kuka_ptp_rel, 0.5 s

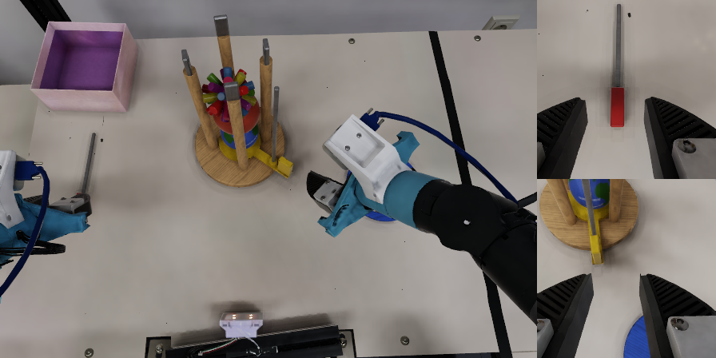R joints 16 77 -38 39 20 -62, 315 -132 107, 53 40 -75, 69 -72 11, 41. L joints -2 70 -28 -3 20 2, 286 273 67, 55 -3 -83, -2 -100 3, 47. Camera 118 -34 622, 33 -2 -94, -4 -100 1

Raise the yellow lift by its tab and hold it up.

R: PTP_REL {A1 -1.94, A2 3.79, A3 -1.86, A4 10.33, A5 4.93, A6 -13.03}
R: GRIP(40.2)
L: GRIP(47.9)
